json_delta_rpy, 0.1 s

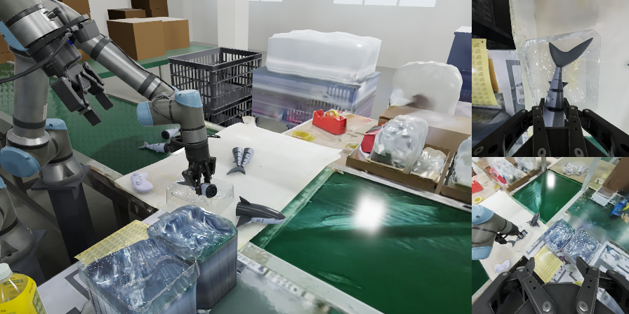R 369 -260 438, 48 1 -88, 2 -100 0, 88. L 555 -18 86, 10 -7 -99, 64 77 1, 42. Camera 600 -915 681, 6 88 -47, 100 -7 0

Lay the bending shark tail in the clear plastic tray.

{"left": {"rotation": {"roll": 0.0, "pitch": 0.2, "yaw": 0.0}, "grip": 0.68}}
